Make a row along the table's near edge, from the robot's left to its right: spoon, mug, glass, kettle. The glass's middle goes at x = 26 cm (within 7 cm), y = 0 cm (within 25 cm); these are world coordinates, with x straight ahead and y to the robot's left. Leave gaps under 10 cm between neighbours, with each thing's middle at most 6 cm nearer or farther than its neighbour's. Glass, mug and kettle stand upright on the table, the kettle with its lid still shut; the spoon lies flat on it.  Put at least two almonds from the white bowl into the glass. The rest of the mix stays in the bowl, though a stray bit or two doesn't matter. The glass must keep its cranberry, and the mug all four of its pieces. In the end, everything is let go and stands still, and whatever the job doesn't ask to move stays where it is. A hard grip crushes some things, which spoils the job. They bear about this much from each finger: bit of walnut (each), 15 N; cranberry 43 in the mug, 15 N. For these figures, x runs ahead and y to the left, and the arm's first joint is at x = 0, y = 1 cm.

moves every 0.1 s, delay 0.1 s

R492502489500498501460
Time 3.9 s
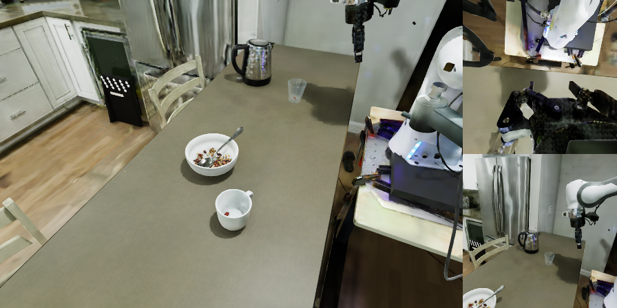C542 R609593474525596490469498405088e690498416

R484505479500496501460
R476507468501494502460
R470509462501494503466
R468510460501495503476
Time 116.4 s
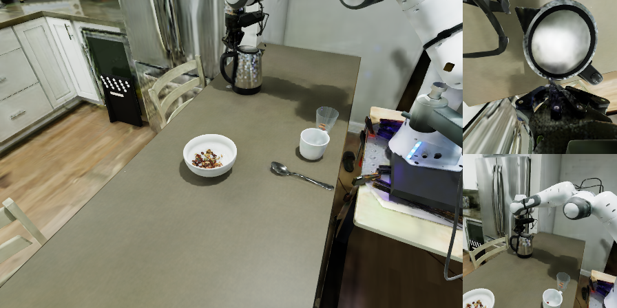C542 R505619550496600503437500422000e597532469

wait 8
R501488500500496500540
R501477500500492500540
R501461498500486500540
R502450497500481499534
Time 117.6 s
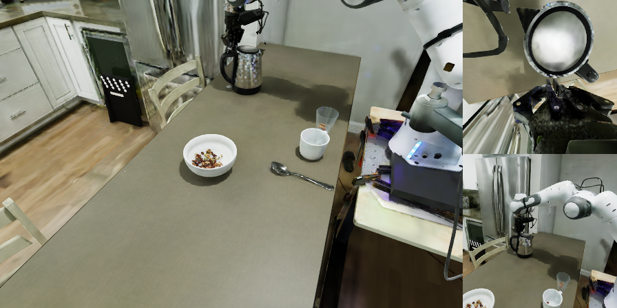C542 R504617550495600504438500421013e597532469

R503457493500477498525
R504468490500475498515
R503485487499473497506
R502496485499472497500
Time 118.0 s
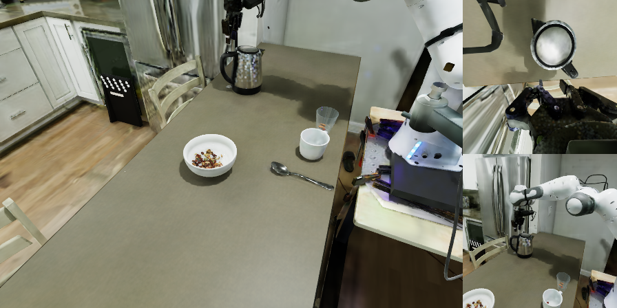C542 R503603547494600503456500410048e599528468

R502502483499472496500
R502504482500472497500
R502504480500472497500
R504503479500472497500
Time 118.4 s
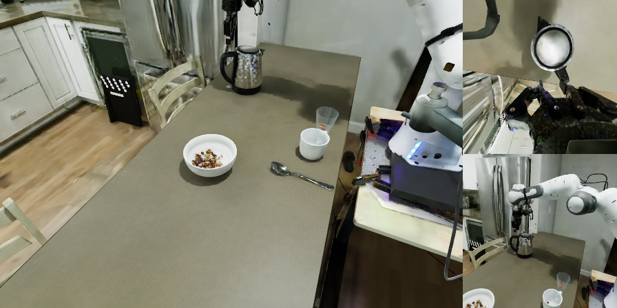C542 R502602543496600501477500403048e600527467

R506502485500480497500
R507502486500481497500
R507502487500482497500
R507502486500482498500
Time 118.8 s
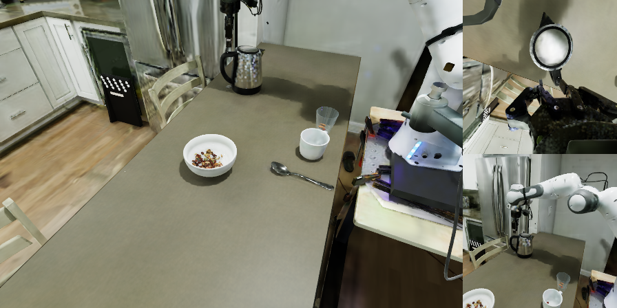C542 R501603537497600501500501400048e600526466

R507502488500486498500
R507501489500487498500
R506501490500487498500
R505502489501486498500
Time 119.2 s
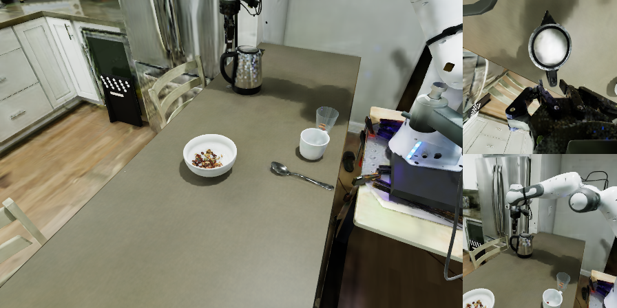C542 R501603534498600500512500401048e600525465

R505502489501486498500
R506502491501488498500
R506501494501492498500
R506501497501494499500
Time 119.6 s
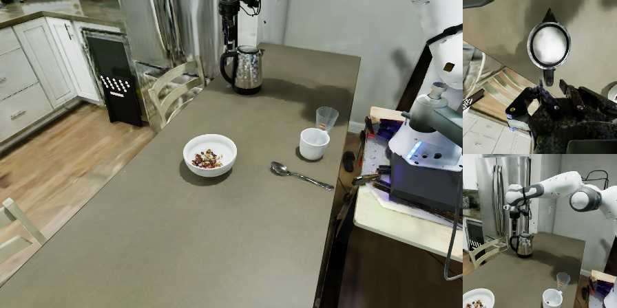C542 R500603531499600500522500402048e600524464

R506501499501495499500
R506501499500496499500
R506501500501496499500
R505501500
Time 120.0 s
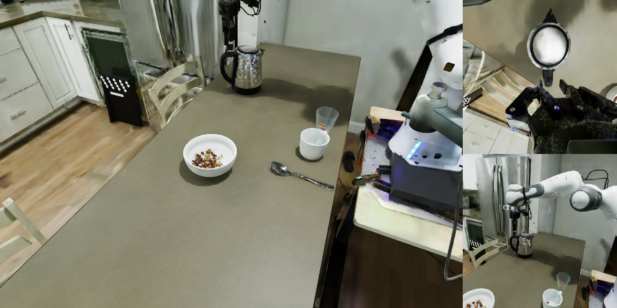C542 R501604531500600500524500403048e601523464

R503500500
hold
hold
R499501502
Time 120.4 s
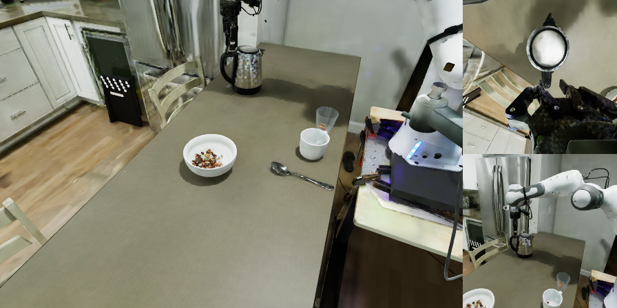C542 R502603530501600500526500404048e601522464

R498501502
R498501502
R498501501
hold
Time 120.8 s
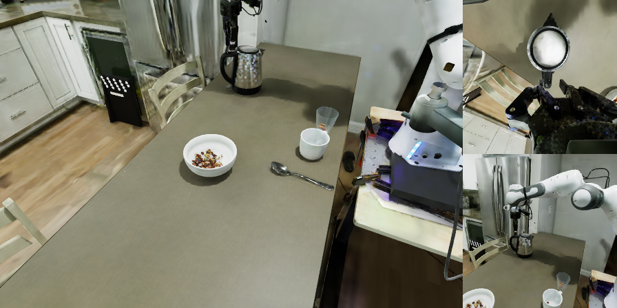C542 R502604531500600500526500404048e602522464

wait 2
R499510501500502500500
R498520502500504500500
R498528502500504500500
R498530502499503500500
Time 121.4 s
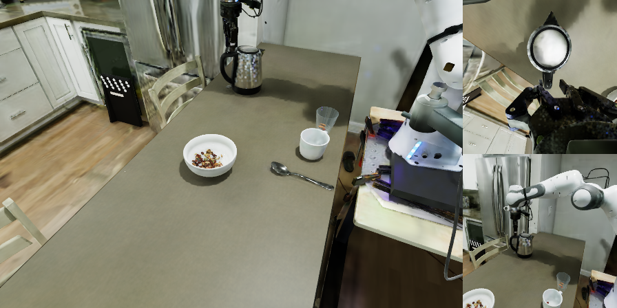C542 R502606531500600501526501403048e602522464

R497528501499503500500
R496521501
R496516501
R496513500
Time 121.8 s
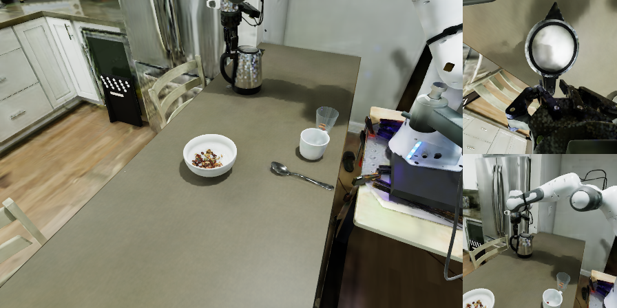C542 R503613531500600501526500403048e601524464

R496512500
R496513500
R496513500
R496514501
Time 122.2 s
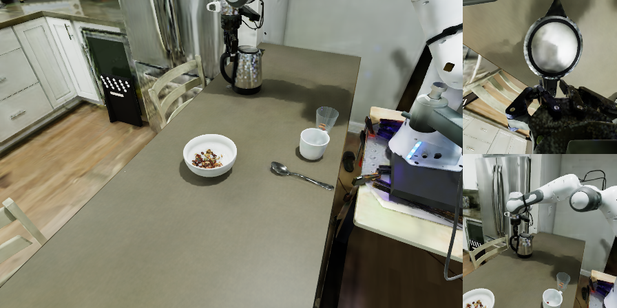C542 R503615531500600501526501403048e600524464

R496512501
R496508501
R496506500
R496504500499503501460
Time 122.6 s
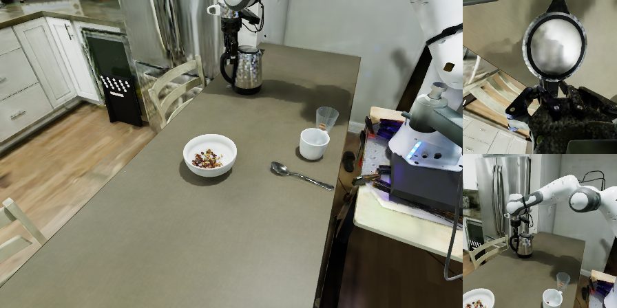C542 R503618531500600501526501403048e600525465

R496503500499503501460
R496503500499503501460
R496503500499502500466
R496503500499502500475
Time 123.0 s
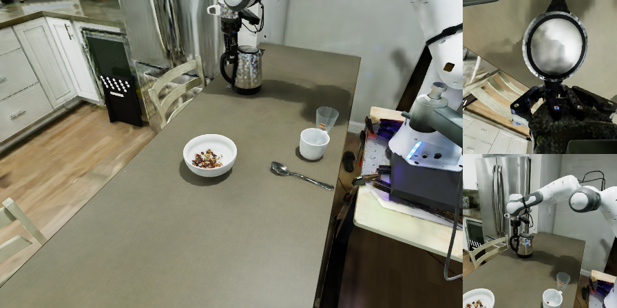C542 R503618532500600501525501403025e600525465

R496503500499501500475
R496503499499501500475
R497503499
R497503499
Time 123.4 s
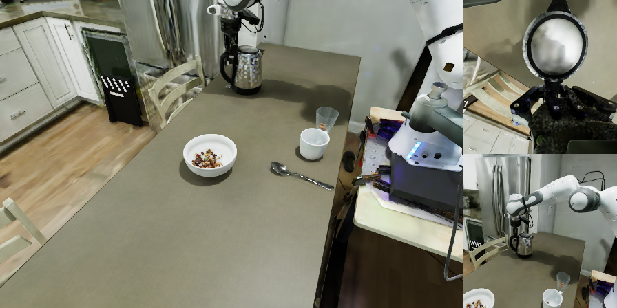C542 R502618532500600501523501403025e600525465

R499503499
R500503499
R501502499
R502502499
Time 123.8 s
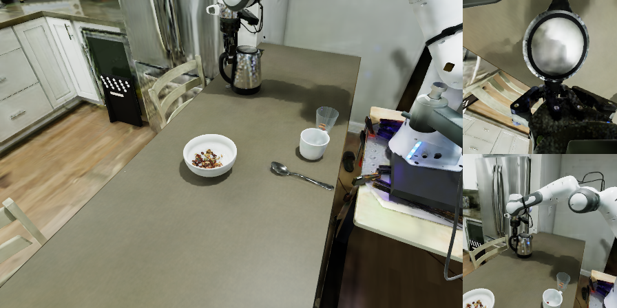C542 R501618532499600500523500403025e599526465

R502502499
R502502499
R502502499
R502502499
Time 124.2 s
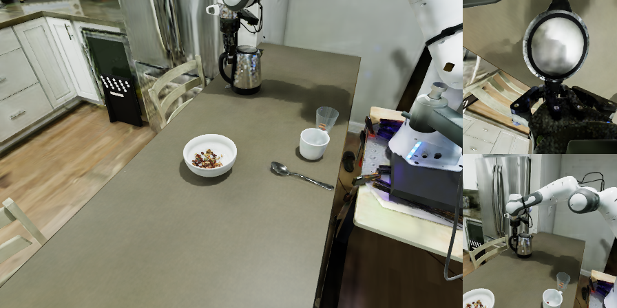C542 R501619532499600500523500403025e599526465

R502502499
R502502499
R502502499
R502502499
R502502499
R503502500
R503502499
R504494500
R506486500
R510474499
R513463497
R520452492
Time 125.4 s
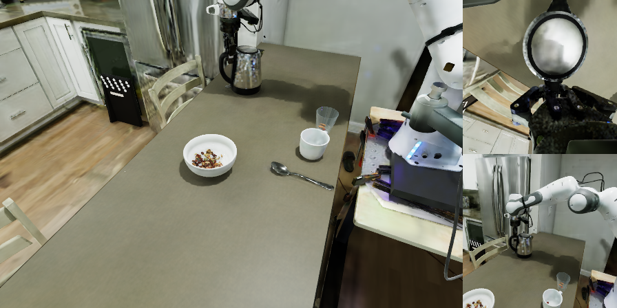C542 R502618532500600499523499403025e599526465

R527441488
R537441483502500501490
R547445478502501502490
R555454474502502501490
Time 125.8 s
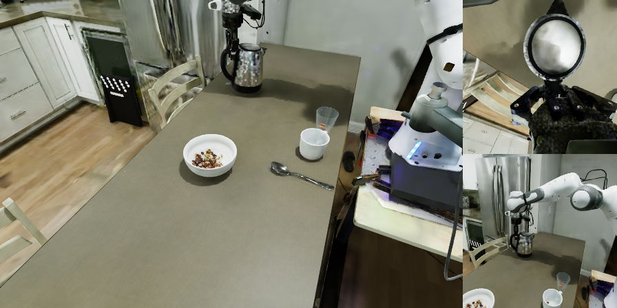C542 R504614530501600498522498403025e601523464

R558462473503502502490
R558468473504503502490
R558470473505503503490
R558471473505504503490
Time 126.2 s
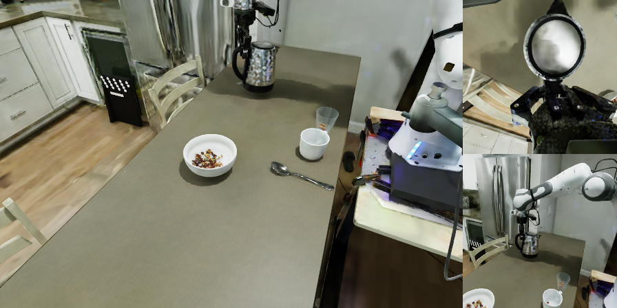C542 R517610523502600496520495402025e611511459

R558470473505504503490
R558470474506504503490
R557470474506503503490
R556470474506503504490
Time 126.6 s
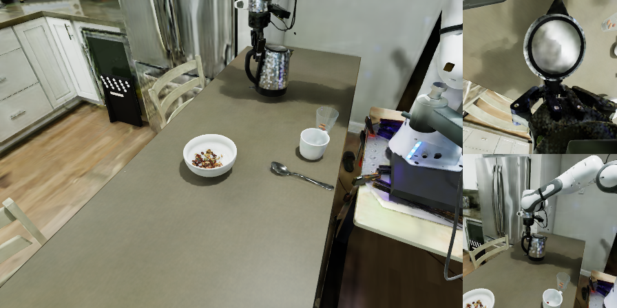C542 R530610516502600495517494402025e621502453

R556471474506503504490
R555471475506504504490
R555472475506504504490
R554473475506503504490
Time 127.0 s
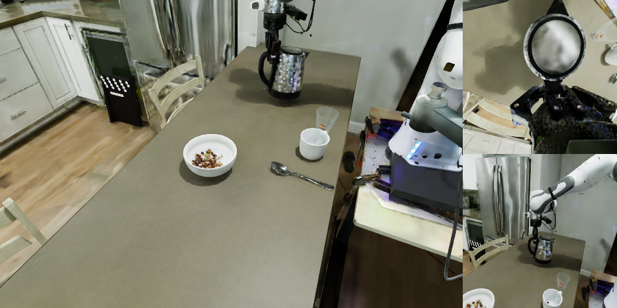C542 R544610509503600495513495401025e632496448

R553474474506503505490
R553475475506503505490
R552475475506503505490
R552476475506503505490
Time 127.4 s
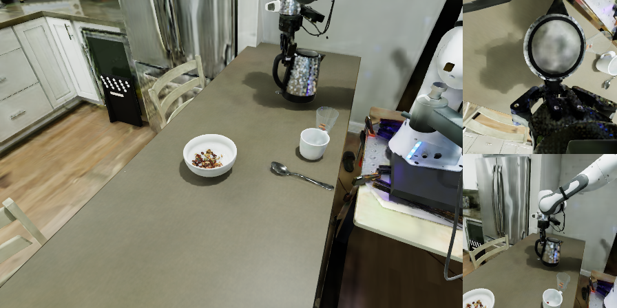C542 R557609502503600495510495401025e643492442

R551476476506503505490
R551479477506504505490
R551481478506504506490
R545492481506503506490
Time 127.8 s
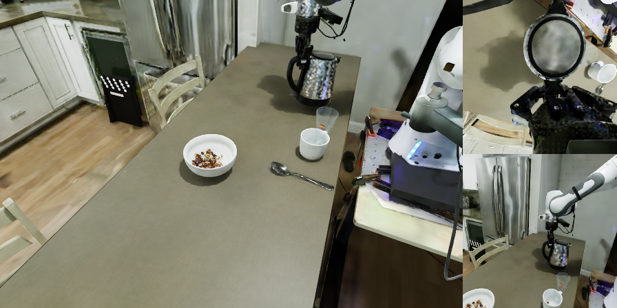C542 R569609495503600494507494400025e655490436

R538499485507502506490
R527499490507501505490
R517502496506501505490
R509501500506501505490
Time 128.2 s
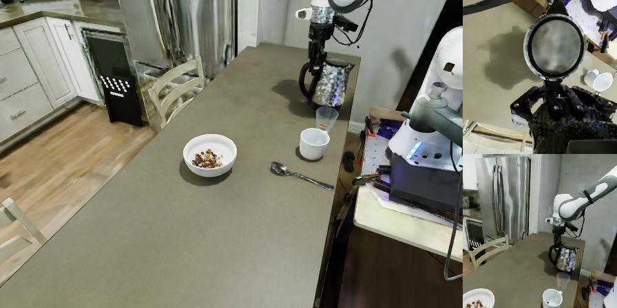C542 R579613489502600495505495400025e664490431

R504501504506500505490
R502500505506500504490
R501496506505500504490
R501495506505500503490
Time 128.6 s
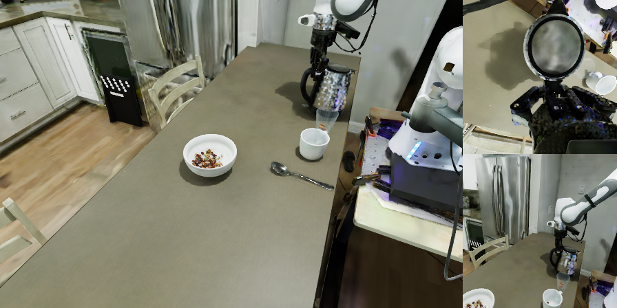C542 R581617488501600496504496400025e664490431

R501497506505500503490
R501499506505500503490
R501502506505500503490
R501505505505499503490
R502506504504499503490
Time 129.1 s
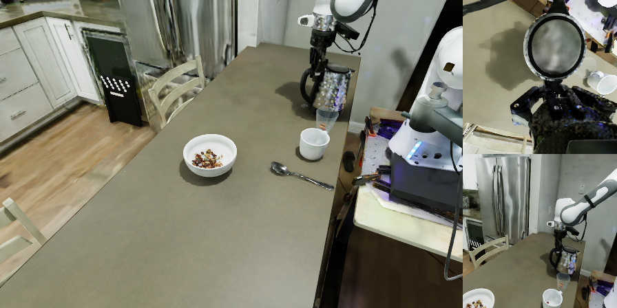C542 R580617489501600496503496400025e663490431

R503504503504499503490
R504501502504499503490
R504501502504499503527
R504501502504499503527
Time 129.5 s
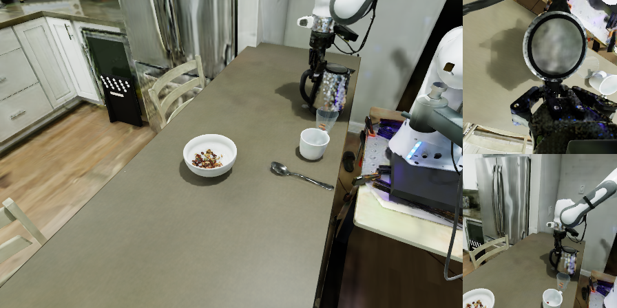C542 R580619489500600497503497400025e662490432

R504501502504499503527
R505500500503499502518
R505497499502500501508
R503495498
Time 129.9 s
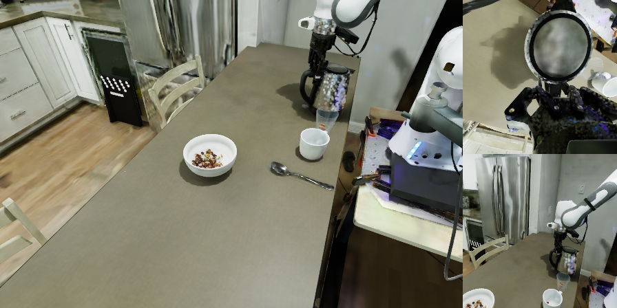C542 R580620490499600500504500400052e663490432

R501495498
R500496498
R500499499
hold
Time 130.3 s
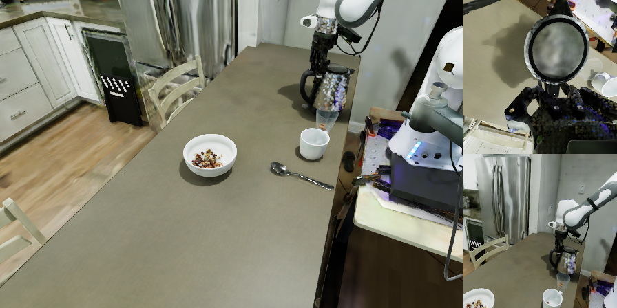C542 R581619490498600501504501400052e665490431

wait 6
R500489500
R500476500
R500459500
R500444500
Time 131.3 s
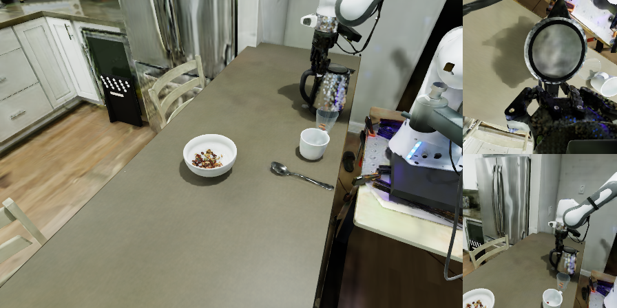C542 R581618490498600501504501400052e666491430

R500430499500499501536
R501422498500499501536
R502428497500499501532
R502437497500500500522
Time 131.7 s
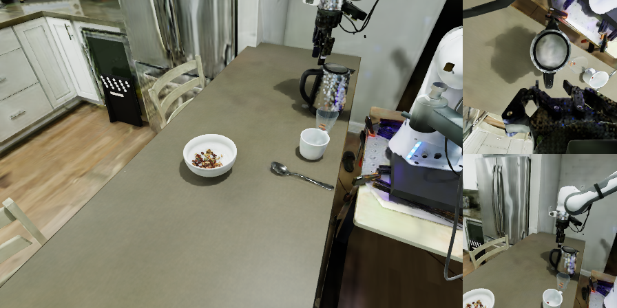C542 R581599491498600500504500400070e674492426

R502460497500500500513
R501478497
R500491497
R500496497
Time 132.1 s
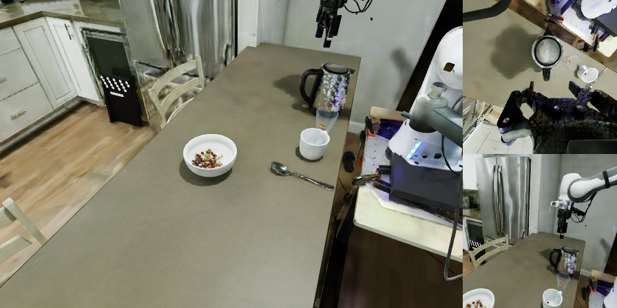C542 R581587491497600500504501400087e679494422

R500497498
R500497498
R499496498
R499497499
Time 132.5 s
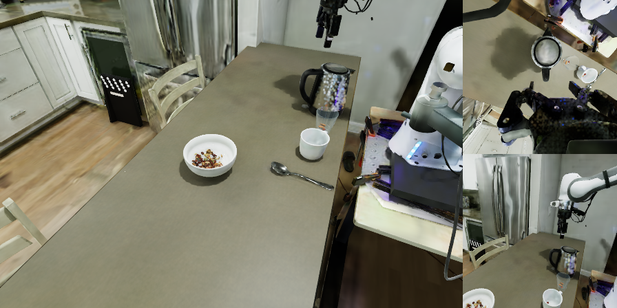C542 R581587490498600500504500400087e679494422

R499497500
hold
hold
hold
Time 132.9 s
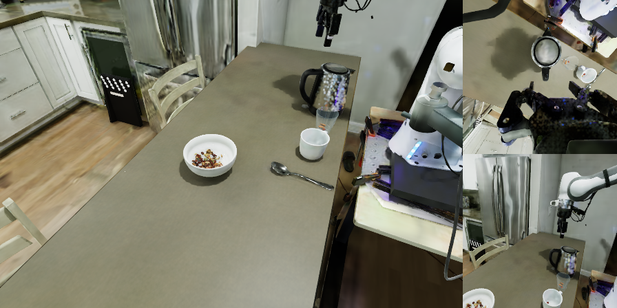C542 R581586490498600500504500400087e679494422

hold
hold
hold
hold
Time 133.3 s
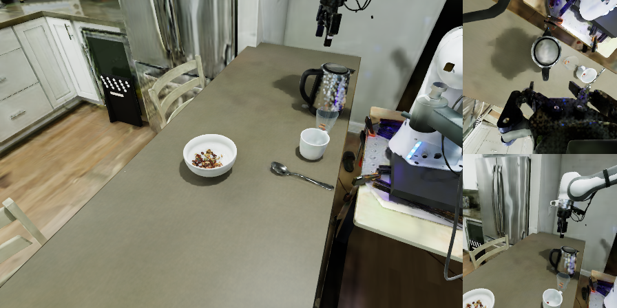C542 R581586490498600500504500400087e679494422

hold
hold
hold
hold
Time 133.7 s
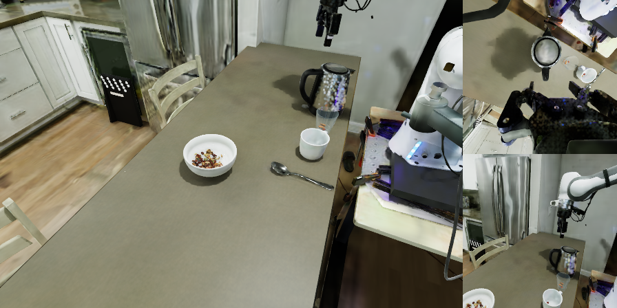C542 R581586490498600500504500400087e679494422

hold
hold
hold
hold
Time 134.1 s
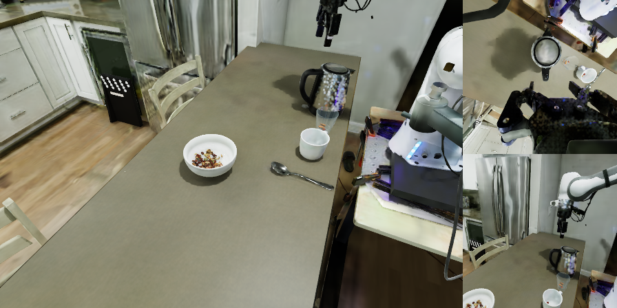C542 R581586490498600500504500400087e679494422

done
